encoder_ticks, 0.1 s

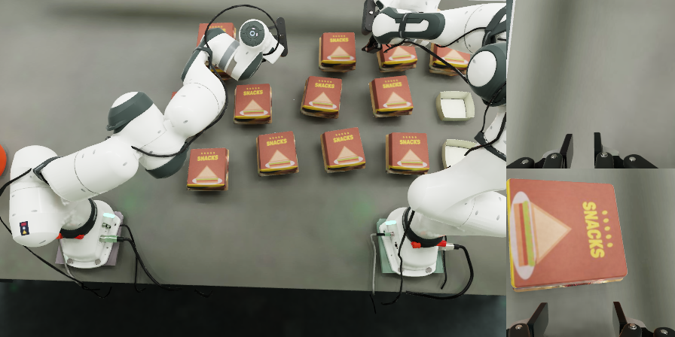R joints -18 30 25 -113 1 155 -83, 674 -410 127, 23 24 -94, 97 -10 21, 64. L joints -77 66 48 -74 -34 150 48, 654 -26 119, 54 -9 -84, -83 -17 -52, 24. Camera -222 -20 1242, 33 1 -94, 3 -100 0
1845,2385,2330,764,2063,3808,1105,64,1174,2797,2597,1202,1657,3754,2594,24

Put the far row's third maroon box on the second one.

1865,2448,2308,770,2052,3865,1100,64,1188,2836,2576,1216,1648,3785,2586,24
